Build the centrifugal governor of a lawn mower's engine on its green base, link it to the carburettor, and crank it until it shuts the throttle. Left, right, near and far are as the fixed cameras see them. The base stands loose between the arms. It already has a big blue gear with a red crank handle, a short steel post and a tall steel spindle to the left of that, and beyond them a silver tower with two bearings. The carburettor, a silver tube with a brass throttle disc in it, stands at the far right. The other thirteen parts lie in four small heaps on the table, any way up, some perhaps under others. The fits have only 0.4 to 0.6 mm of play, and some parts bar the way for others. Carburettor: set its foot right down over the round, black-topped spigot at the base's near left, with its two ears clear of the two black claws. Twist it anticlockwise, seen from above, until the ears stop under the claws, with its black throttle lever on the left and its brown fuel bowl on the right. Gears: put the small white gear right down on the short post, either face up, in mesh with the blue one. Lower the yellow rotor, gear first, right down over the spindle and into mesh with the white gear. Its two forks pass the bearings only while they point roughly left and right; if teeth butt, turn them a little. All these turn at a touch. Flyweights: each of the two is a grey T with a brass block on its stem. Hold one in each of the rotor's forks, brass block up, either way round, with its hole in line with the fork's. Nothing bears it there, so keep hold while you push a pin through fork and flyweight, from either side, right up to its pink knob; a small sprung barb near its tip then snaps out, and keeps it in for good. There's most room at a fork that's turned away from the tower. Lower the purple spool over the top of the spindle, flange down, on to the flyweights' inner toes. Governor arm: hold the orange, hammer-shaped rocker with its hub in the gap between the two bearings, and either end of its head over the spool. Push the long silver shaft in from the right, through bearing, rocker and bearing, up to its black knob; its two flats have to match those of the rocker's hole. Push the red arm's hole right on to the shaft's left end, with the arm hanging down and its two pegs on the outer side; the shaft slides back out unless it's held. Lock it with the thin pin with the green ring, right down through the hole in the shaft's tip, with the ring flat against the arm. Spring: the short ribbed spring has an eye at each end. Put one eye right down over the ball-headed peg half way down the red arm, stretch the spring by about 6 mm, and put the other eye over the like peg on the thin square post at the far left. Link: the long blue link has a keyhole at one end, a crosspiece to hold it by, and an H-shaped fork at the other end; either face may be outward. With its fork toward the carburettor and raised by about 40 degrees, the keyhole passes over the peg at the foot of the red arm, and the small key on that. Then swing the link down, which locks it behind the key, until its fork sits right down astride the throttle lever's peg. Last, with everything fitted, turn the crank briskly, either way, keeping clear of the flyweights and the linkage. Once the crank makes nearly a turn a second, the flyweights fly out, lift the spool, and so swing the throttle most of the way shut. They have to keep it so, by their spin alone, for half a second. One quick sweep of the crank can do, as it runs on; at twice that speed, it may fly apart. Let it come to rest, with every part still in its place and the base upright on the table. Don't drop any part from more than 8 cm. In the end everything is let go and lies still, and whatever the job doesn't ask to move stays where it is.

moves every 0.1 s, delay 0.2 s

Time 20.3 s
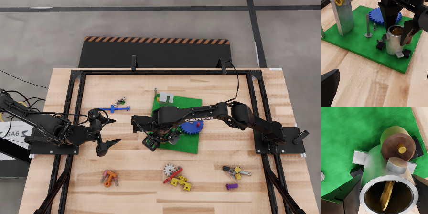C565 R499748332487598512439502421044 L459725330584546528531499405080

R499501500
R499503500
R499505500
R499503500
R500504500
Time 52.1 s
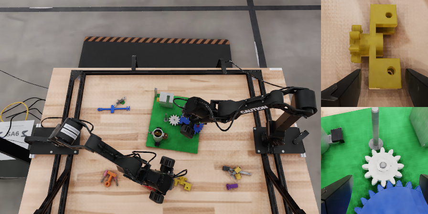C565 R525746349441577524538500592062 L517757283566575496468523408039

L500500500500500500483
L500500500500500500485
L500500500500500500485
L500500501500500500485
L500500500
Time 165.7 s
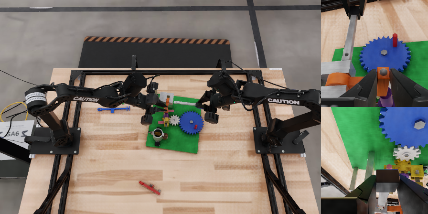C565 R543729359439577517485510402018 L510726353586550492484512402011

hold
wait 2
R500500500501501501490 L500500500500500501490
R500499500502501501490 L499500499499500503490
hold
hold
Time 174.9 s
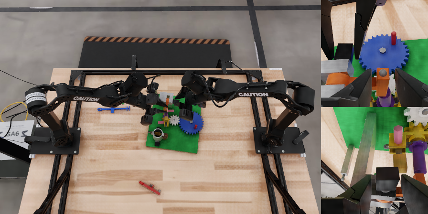C565 R518729363439577519484512402027 L509726353585552491483511402020

L476480502
R503494499 L483495477499503502525
R506489498 L493511453497506505525
R511480497 L497523438496508506516
R515475496 L496525440497508506500
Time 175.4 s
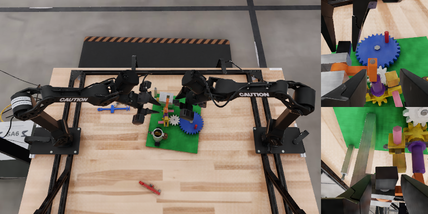C565 R519728362439577519485512402027 L502722348584553489480510402035

R512479497 L491526440498508505500
R507486498 L487526439498508505500
R503494499 L482526441499508506500
R501497500 L479525442499508506500
L473525445500508505500
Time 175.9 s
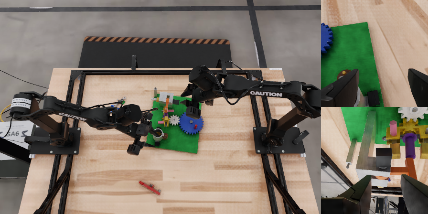C565 R524719361439577519485512402027 L497734317575561475466503406044

L469525446500508505500
L466523451500508505500
L465522456501507504500
L473516471501505503500
L482510482501503502500
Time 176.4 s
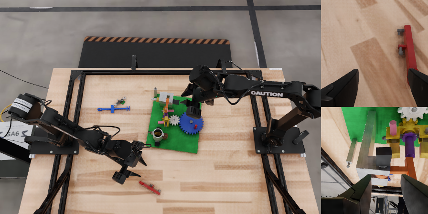C565 R524719361439577519485512402027 L482746290565567465453500412044

L493503493
L497501497
hold
hold
hold
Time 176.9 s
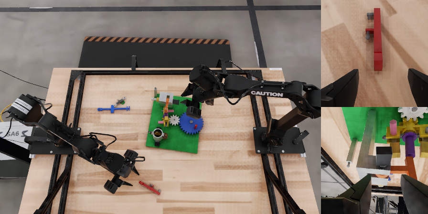C565 R524719361439577519484512402027 L476750284562569463449500414044

hold
L504502499499500499477
L506506498499500500477
L510511496500500500485
L513514495
L512513496
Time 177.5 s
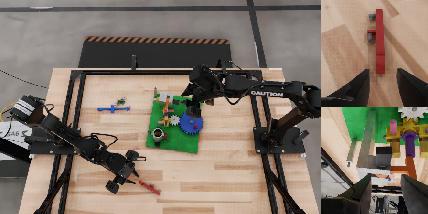C565 R524719361439577519484512402027 L477751284563569463450500414023

L509509495
L507507496
L507507496
L505505498
L503503498
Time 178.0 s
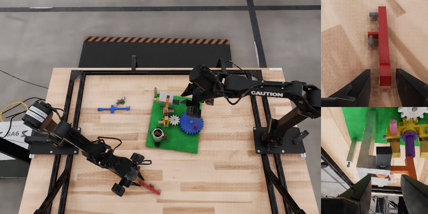C565 R524719361439577519484512402027 L482757282563569463450500413021

L501502499
hold
L500500500500500500479
L500500500500500500479
L500500500500500500490
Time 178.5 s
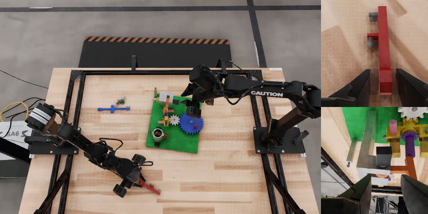C565 R524719361439577519484512402027 L483758281563569463450500413021

L500500500500500500491
L500500500500500500491
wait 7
L500495500
L500490500
L500480500
L500474500
L500479500
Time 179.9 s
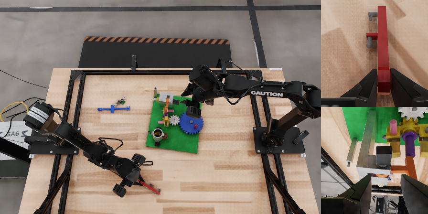C565 R524718361439577519484512402027 L483755281562569463450500413010

L500486500
L500494500
L501497500
hold
hold
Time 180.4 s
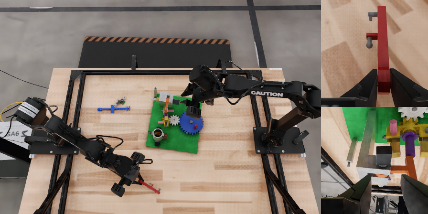C565 R524718361439577519484512402027 L483748281562569464450500413010

hold
R498503494504494500511 L507497506503501497491
R494504487509487500511 L514494512506503493491
R490507475517475500507 L526489525512506487491
R487509466523466501500 L534486535517508483491
R489510462527462503500 L536485542520507482491
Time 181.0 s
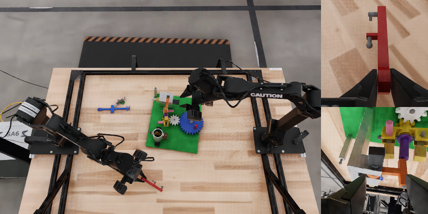C565 R523720357437576517497520402037 L487746285566567465448508415010

R491509461528462504500 L534485543521507483491
R494509460529463504500 L529485543521506485491
R495509459529464505500 L525486542521505486491
R498508460530465507500 L517490531515503490491
R501507460530465508500 L511494520510502494491
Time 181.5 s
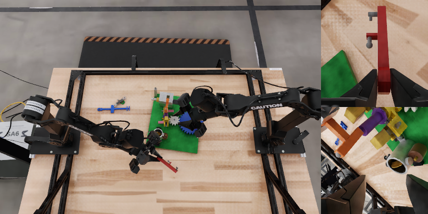C565 R518725340427568506547556432037 L503740303579557475445546430010

R504508460530466509500 L504497508504501498491
R506507460530466510500 L501499502
R509506462530469511500
R510505464528471511500
R508504474520479508500
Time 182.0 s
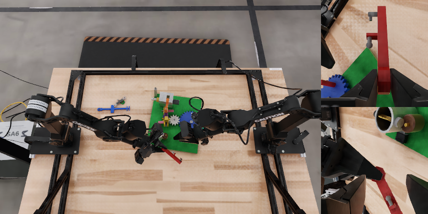C565 R519730318419558489557581512037 L508737312583552481448561441010

R505501485513487506500
R502499494505495503500
R501500497502498501500
hold
hold
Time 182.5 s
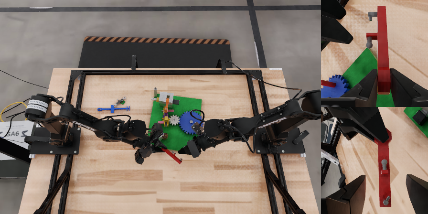C565 R522731308418553481540579546037 L508737312583552481448561441010

hold
R497501499500500500488
R493504498500500500488
R487507497501500500492
R484510496502500500500
R486508496
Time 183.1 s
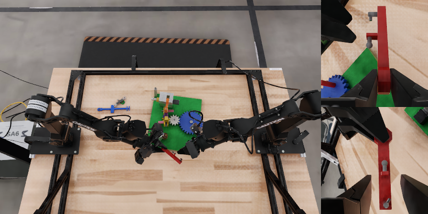C565 R520732307418554481541579547026 L508737312583552481448561441010

R488506497
R490505498
R491504498
R494503499
R496502499
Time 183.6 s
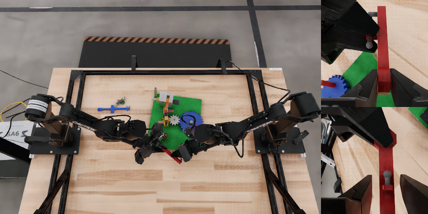C565 R514736306418554482541578548026 L508737312583552481448561441010

hold
hold
hold
hold
hold
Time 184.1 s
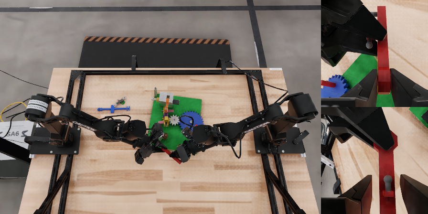C565 R513737306418554482541578548026 L508737312583552481448561441010

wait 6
R501500500500499500474
R500499500500499500474
R500501501500500499487
R500499500500500500487
R500500500500500500487
hold
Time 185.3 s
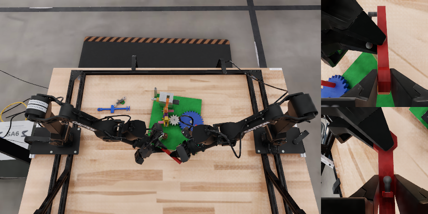C565 R513737306418554482541578548013 L508737312583552481448561441010

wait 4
L500500500500500500514
L500500500500500500511
L500500500500500500509
hold
hold
hold
